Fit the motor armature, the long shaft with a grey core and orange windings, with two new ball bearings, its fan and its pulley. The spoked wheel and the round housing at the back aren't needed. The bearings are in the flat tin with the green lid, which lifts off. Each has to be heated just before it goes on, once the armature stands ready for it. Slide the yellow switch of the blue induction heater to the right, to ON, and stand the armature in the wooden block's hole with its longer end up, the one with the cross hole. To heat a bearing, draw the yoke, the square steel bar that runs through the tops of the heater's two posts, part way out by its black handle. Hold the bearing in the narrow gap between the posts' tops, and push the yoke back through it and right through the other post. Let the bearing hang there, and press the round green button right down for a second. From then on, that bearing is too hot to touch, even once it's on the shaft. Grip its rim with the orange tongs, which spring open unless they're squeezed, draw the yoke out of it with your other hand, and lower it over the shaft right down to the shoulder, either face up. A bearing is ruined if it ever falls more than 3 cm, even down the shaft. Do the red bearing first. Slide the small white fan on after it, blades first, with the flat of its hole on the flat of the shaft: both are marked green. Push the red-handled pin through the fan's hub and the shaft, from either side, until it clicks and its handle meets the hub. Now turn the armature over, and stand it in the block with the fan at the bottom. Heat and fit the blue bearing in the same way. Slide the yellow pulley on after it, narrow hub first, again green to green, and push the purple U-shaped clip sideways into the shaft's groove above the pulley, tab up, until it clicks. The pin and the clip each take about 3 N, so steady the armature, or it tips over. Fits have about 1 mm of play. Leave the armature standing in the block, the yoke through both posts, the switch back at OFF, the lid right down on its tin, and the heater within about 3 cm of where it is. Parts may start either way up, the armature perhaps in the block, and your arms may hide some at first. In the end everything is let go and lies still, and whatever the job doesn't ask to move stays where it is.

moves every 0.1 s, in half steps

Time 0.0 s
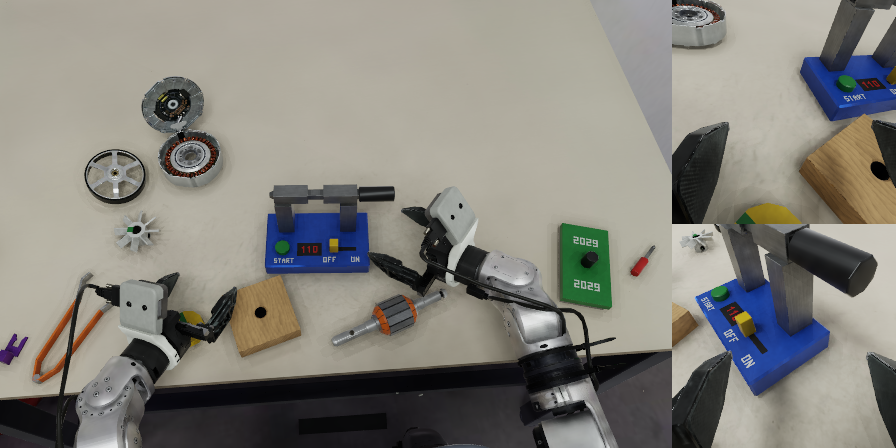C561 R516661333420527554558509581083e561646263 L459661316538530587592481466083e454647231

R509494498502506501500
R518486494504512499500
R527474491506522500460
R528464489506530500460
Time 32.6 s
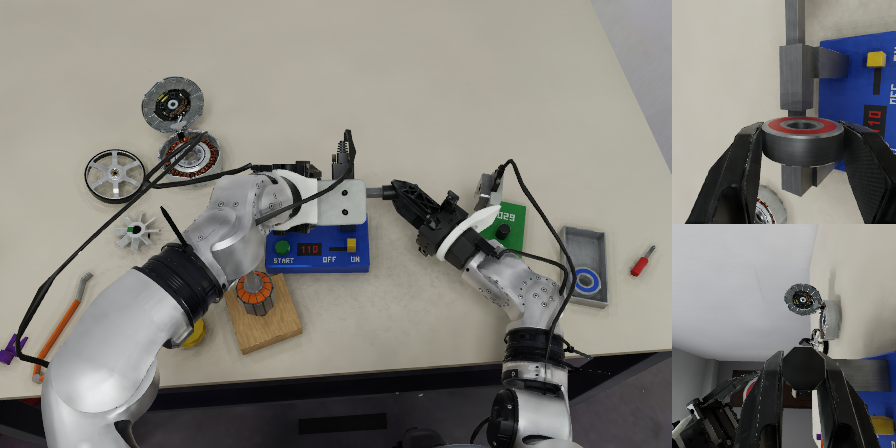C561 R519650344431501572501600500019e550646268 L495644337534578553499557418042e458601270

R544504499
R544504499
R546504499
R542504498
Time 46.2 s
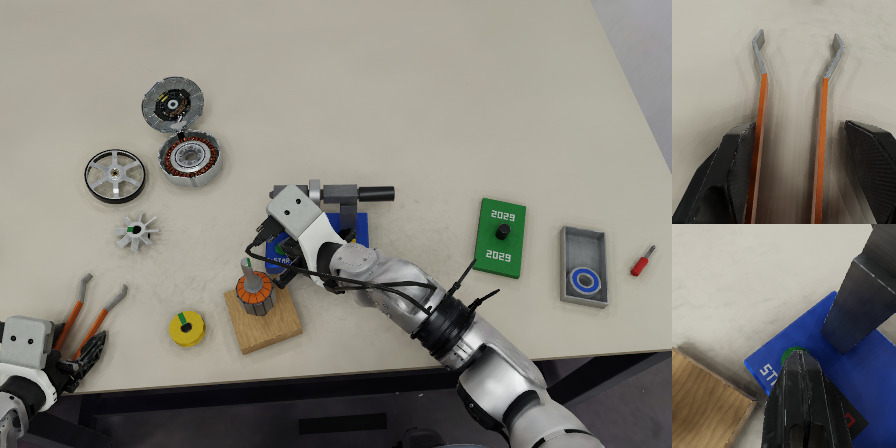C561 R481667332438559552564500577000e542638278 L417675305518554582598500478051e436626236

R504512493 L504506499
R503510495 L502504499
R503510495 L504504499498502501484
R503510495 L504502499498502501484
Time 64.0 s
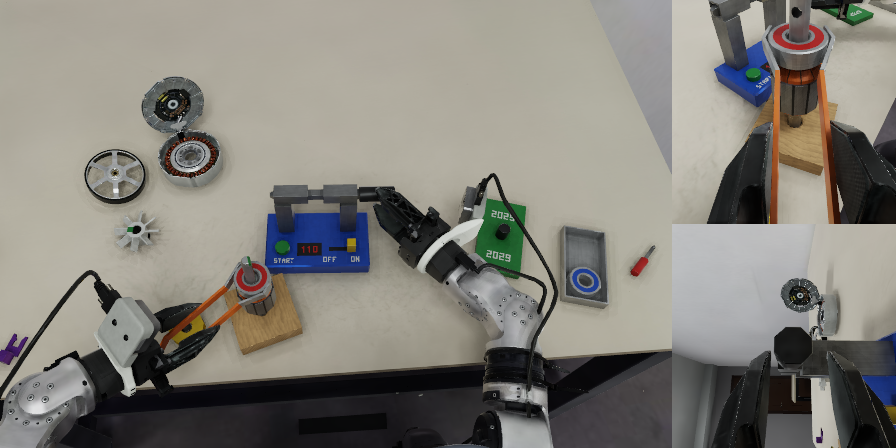C561 R513651340433501574501600499035e546650263 L465650300572536559563500423030e431614229

R518492478 L501504496
R509492490
R503496497
R503500497
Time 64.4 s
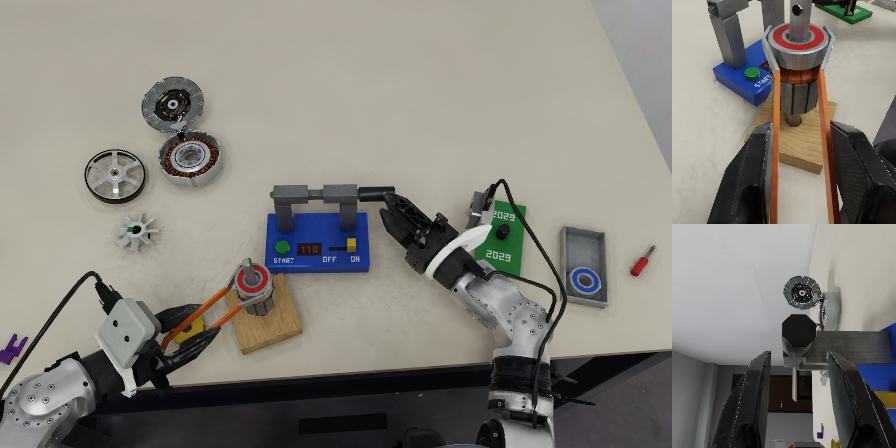C561 R515650339433501574501600500035e546650261 L465650300572536559563501422030e431614229

R503500497
hold
hold
hold
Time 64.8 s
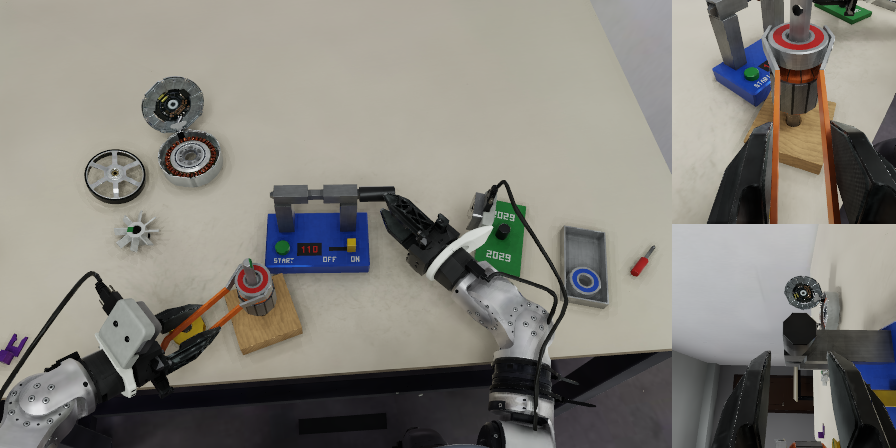C561 R515650338433500574501600500035e546651261 L465650300572536559563501422030e431614229

hold
L500500500498500501509
hold
L500490500
L499478502
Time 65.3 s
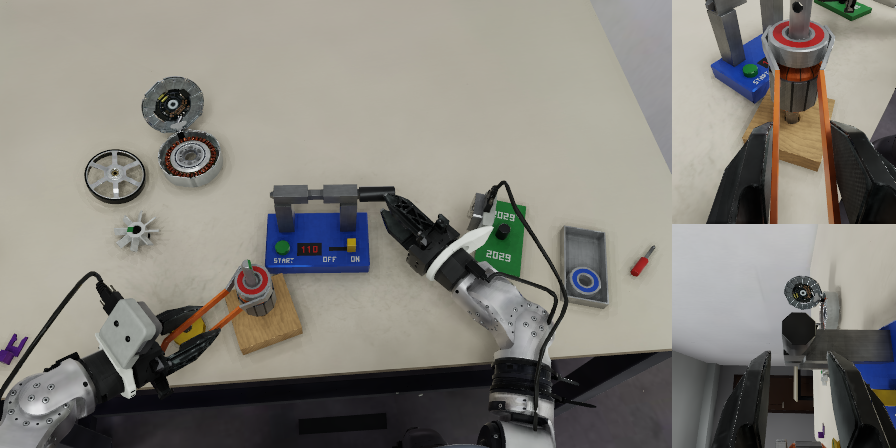C561 R515650338433500574500600500035e546651261 L465650299572538558563500422030e431613229

L499468502
L503462505
L503470505
L503480505
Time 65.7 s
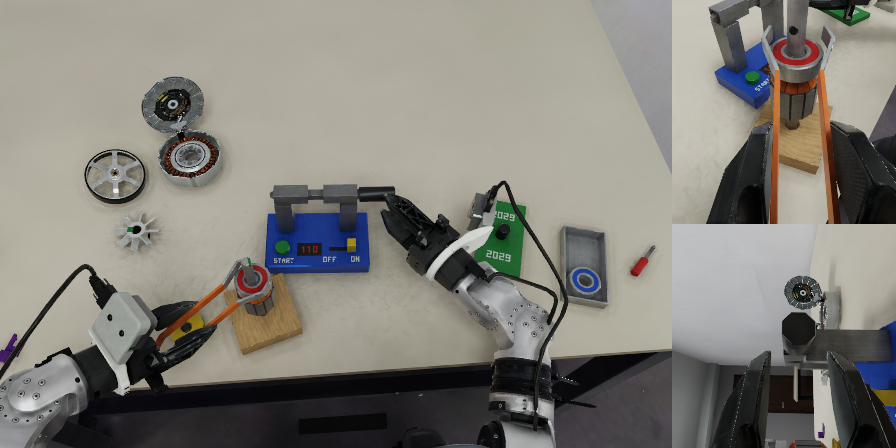C561 R515650338433500574500600500035e546651261 L465647299571539558563500422030e431610228

L501488504
L501490504
L501490504
L501490504
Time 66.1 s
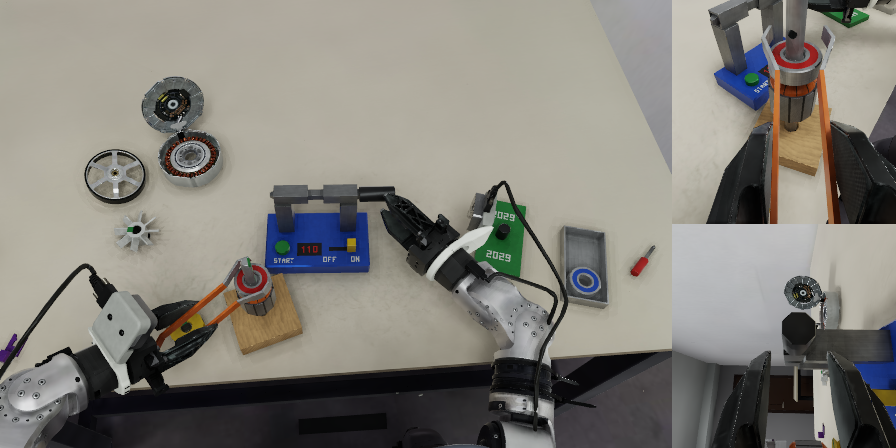C561 R515650338433500574500600500035e546651261 L465646299572538558563500422030e431610228

L499492504
L499494502
hold
hold
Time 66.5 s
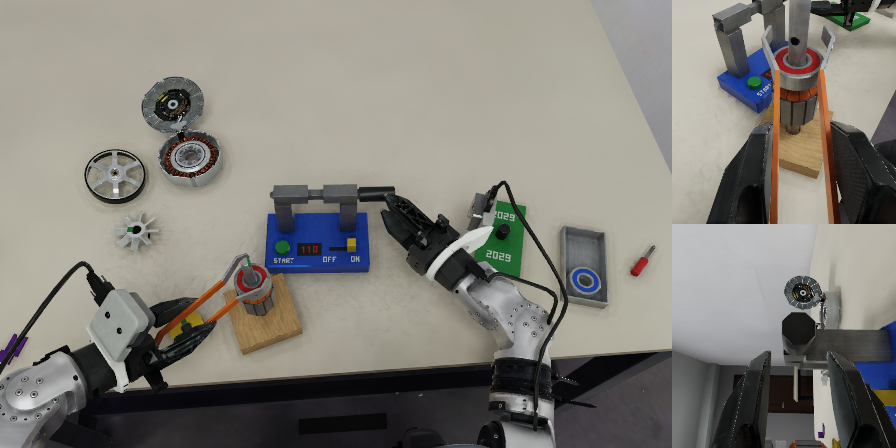C561 R515650338433500574500600500035e546651261 L465645299572538559563500423030e431610228

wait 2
L490498491
L481496485
L459490473500498500500
L445486465500496500500
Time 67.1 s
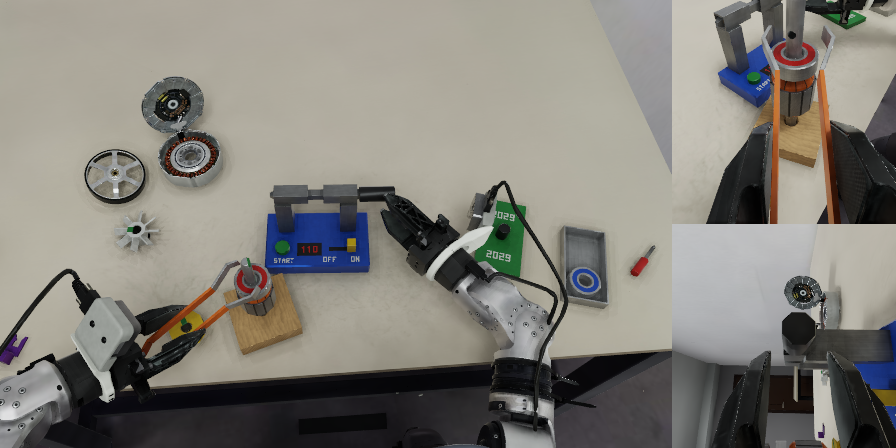C561 R515650338433500574500600500035e546651261 L461644296571538559563500423030e431608226

L428488475500486500500
L424492491500480500500
L417514508496472499500
L414532515490468497500
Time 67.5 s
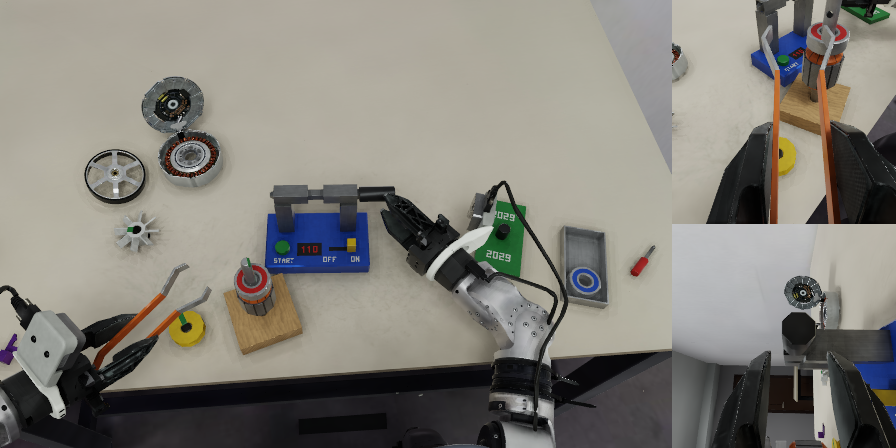C561 R515650338433500574500600500035e546651261 L448644295564538566572500431030e431606224

L406570529485452502500
L399602538480436507500
L396614541478426513500
L395612537477424517500
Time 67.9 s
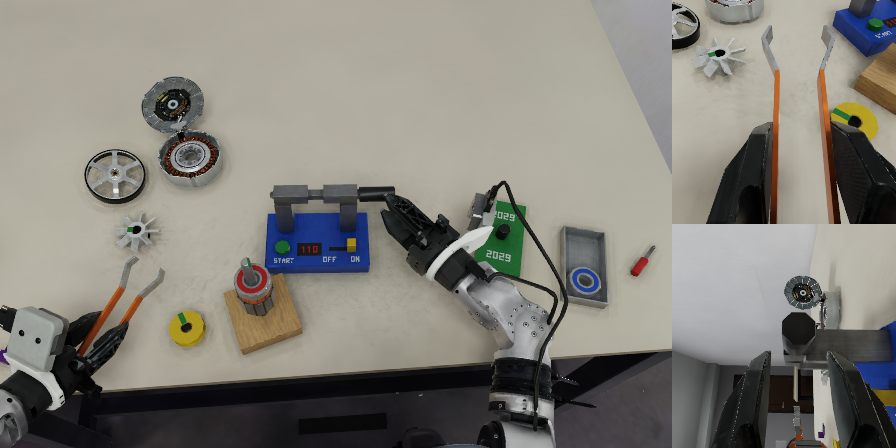C561 R515650338433500574500600500035e546651261 L433659303536546581592496461030e431613227

L410588522479434515500
L423566511483446510500
L446552501488466507500
L466548497493480502500
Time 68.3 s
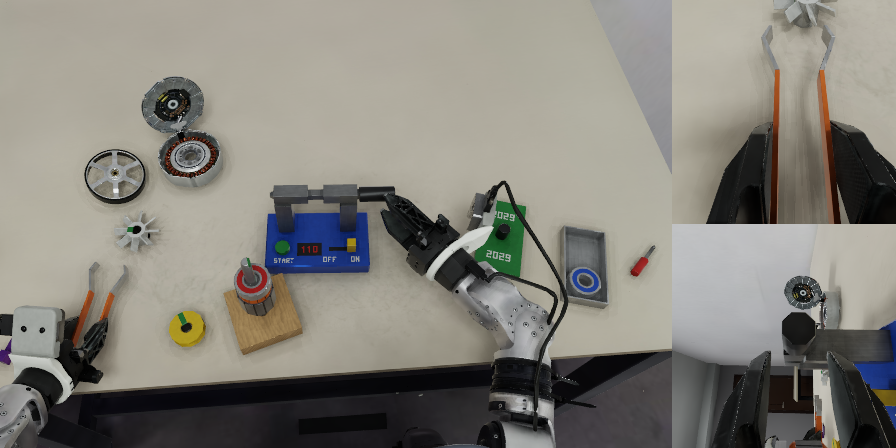C561 R515650338433500574500600500035e546651261 L422670306511554584599498488030e432619231

L481544495495490503500
L487540493497496503500
L494528492
L494518490
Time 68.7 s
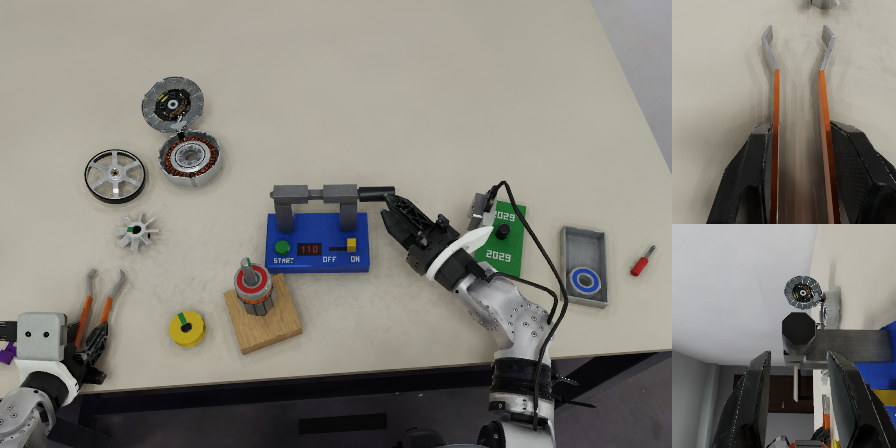C561 R515650338433500574500600500035e546651261 L420674306507554584600498493030e434622232

L496512491
L498510491
L500510492497502503524
L500510492497502503524
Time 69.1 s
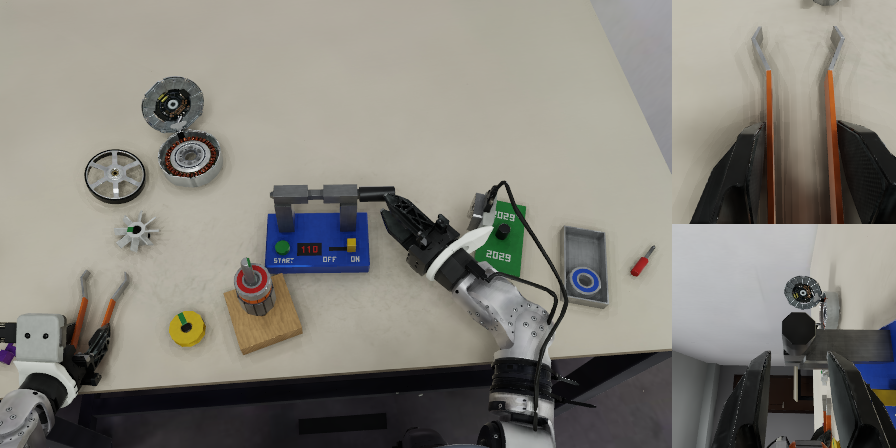C561 R515650338433500574500600500035e546651261 L420675306507554584600499492046e434622232

L498498485497500503515
L497486479
L500468469
L503456466
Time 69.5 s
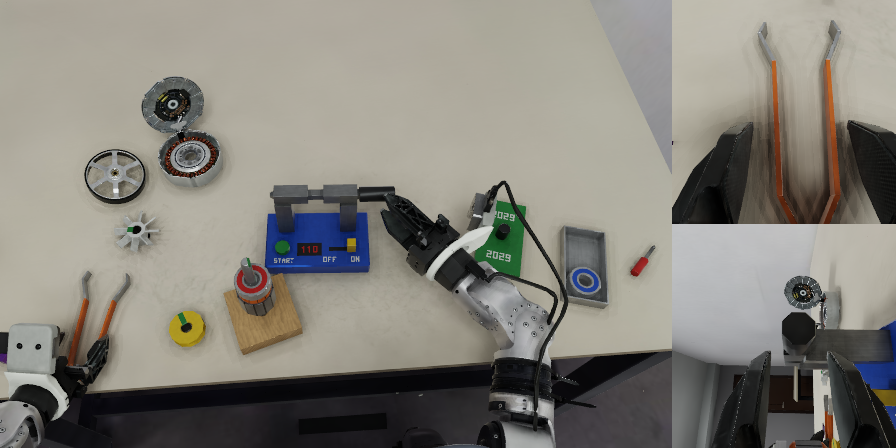C561 R515650338433500574500600500035e546651261 L418672301506556582600502492054e432619229

L508454486503494497522
L515460512505490497522
L530466553505480497513
L531462578504470499500
